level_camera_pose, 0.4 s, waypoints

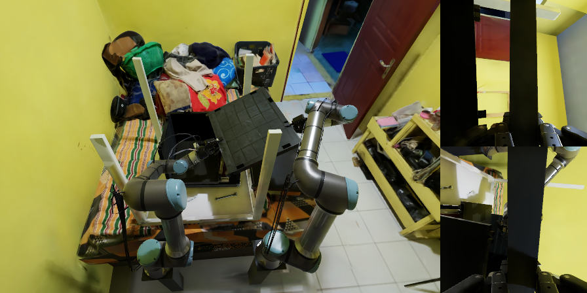R 367 826 856, -95 30 5, -30 -95 -8, 32. L 13 956 870, 86 -35 37, -35 -93 -8, 32. Camera 1328, 0 76 65, 100 0 0
R592707464405530505470405492032 L503739468586465537465407492032

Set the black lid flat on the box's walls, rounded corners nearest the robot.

R598704464405530504470405492080 L503739468586465537465407492000
